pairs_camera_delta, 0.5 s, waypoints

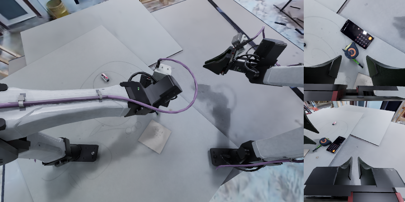R 266 -179 526, -87 -36 34, 47 -82 33, 18. L 14 -36 515, 16 -40 90, 95 30 -3, 86. Camera 566, -2 -38 -92

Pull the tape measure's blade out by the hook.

R: position x=+6 y=+4 z=+3 rotation rx=-0.5 ry=-0.5 rz=+0.9 grip=-1 | L: position x=-14 y=+7 z=+11 rotation rx=+0.0 ry=-5.7 rz=-1.1 grip=+1
